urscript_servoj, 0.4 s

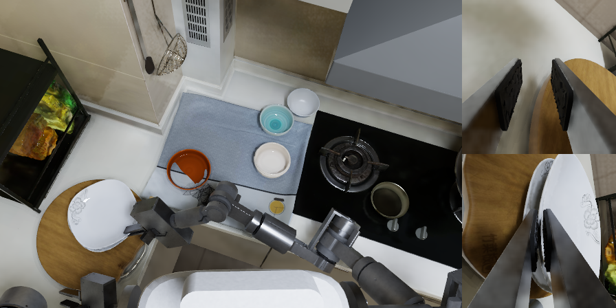R joints 135 -110 -147 -62 57 56 -101, 284 298 75, -1 81 -58, 41 53 74, 4. L joints -44 -94 148 -118 100 117 -136, 107 465 53, 26 86 -45, 86 0 50, 25. Camera 12 32 1244, 40 -3 -92, -2 -100 2
servoj([2.3640, -1.9201, -2.5638, -1.0873, 1.0005, 0.9689, -1.7576]) # right
rq_move(245) # right
servoj([-0.7729, -1.6379, 2.5840, -2.0648, 1.7486, 2.0355, -2.3815]) # left
rq_move(188) # left

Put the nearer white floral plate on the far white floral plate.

servoj([2.3583, -1.9208, -2.5653, -1.0706, 1.0062, 0.9541, -1.7761]) # right
rq_move(218) # right
rq_move(187) # left
